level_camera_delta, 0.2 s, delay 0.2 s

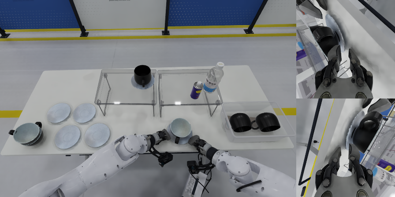R 209 761 264, -47 57 67, -42 -81 40, 22. L 79 760 293, 71 57 41, -55 82 -18, 21. Camera 780, -2 82 57, 100 2 0

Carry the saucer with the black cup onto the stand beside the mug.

R492501508500500499497 L511501504501500500497
